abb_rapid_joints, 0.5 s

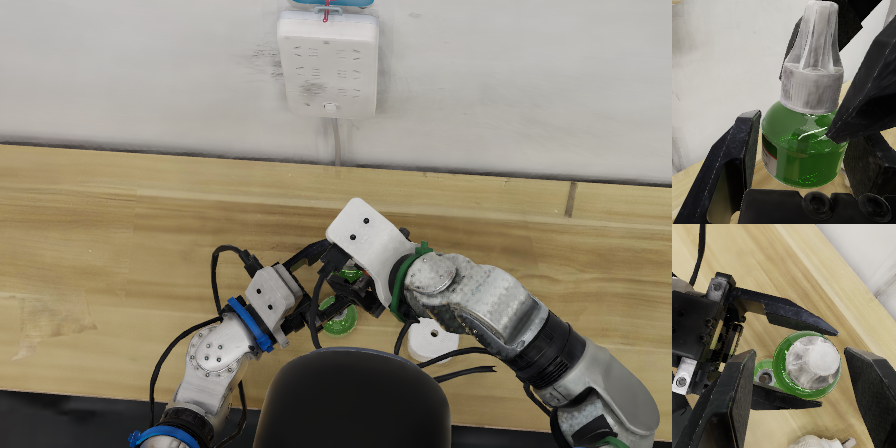R joints -54 -28 41 -12 52 67 -1, 274 29 153, 30 57 -77, 87 -49 -3, 49. L joints -15 11 -13 35 -12 -38 -35, 282 27 126, 70 -71 -1, -71 -70 0, 43. Camera 15 7 1175, 28 4 -96, 14 -99 0
T_ROB_R: MoveAbsJ [-54.5,-28.5,40.6,-12.4,52.4,67.3,-1.5], vmax, fine, tool0;
T_ROB_R: g_MoveTo 48.7;
T_ROB_L: MoveAbsJ [-14.6,10.9,-13.0,34.8,-11.5,-38.1,-34.6], vmax, fine, tool0;
T_ROB_L: g_MoveTo 42.5;

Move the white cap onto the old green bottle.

T_ROB_R: MoveAbsJ [-54.9,-28.2,40.8,-11.5,51.8,67.1,-2.1], vmax, fine, tool0;
T_ROB_R: g_MoveTo 16.2;
T_ROB_L: MoveAbsJ [-14.6,10.8,-12.9,34.9,-11.6,-38.3,-34.9], vmax, fine, tool0;
T_ROB_L: g_MoveTo 34.4;
